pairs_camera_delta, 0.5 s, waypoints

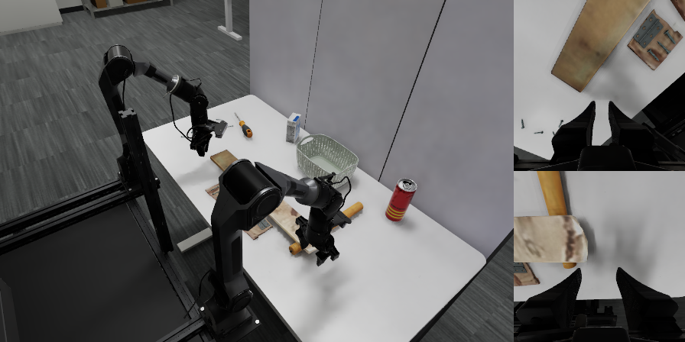R 153 222 902, -2 74 67, 57 56 -61, 56. L -196 -72 1221, -2 75 67, -29 63 -72, 21. Camera 840, 1 -74 -67

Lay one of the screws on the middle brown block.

R: position x=+0 y=+0 z=+0 rotation rx=+0.0 ry=+0.0 rz=-0.1 grip=-1 | L: position x=-70 y=-80 z=+125 rotation rx=-0.3 ry=+22.3 rz=+19.6 grip=+1
